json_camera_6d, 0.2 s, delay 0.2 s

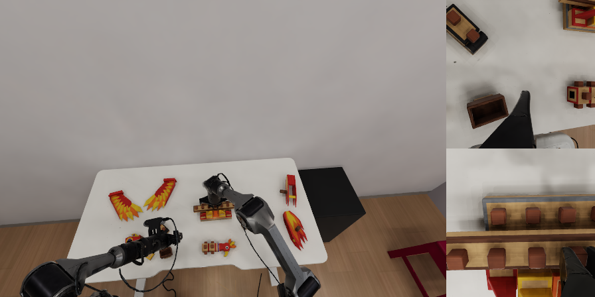R -40 289 1072, 2 63 77, 100 -9 4, 13. L -212 371 884, 29 22 93, 93 -27 -23, 72. Camera 1073, -1 -63 -77
{"right": {"position": [-0.040, 0.289, 1.072], "rotation": [-0.095, -0.768, 0.633, 0.995, -0.086, 0.045], "gripper": 0.013}, "left": {"position": [-0.212, 0.371, 0.884], "rotation": [-0.199, -0.936, 0.289, 0.935, -0.270, -0.230], "gripper": 0.072}}

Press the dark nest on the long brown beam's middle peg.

{"right": {"position": [-0.041, 0.290, 1.071], "rotation": [-0.097, -0.769, 0.632, 0.995, -0.084, 0.051], "gripper": 0.000}, "left": {"position": [-0.233, 0.412, 0.894], "rotation": [-0.085, -0.954, 0.288, 0.989, -0.116, -0.093], "gripper": 0.072}}
